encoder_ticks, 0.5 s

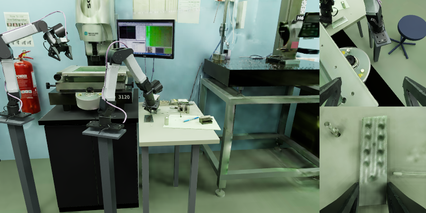R joints -35 102 45 -5 -16 -28, 328 -485 14, 52 -3 -85, -6 -100 -1, 33. L joints -49 90 111 -83 39 49, 133 -4 367, -23 -69 -69, -95 31 1, 74. Camera -991 -888 515, 91 25 -32, 27 -96 1
1646,3212,2564,1986,1861,1731,33,1488,3073,3313,1106,2486,2601,74

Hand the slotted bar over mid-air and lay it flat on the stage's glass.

1643,3125,2668,1775,1864,1725,0,1488,3073,3313,1106,2486,2601,74
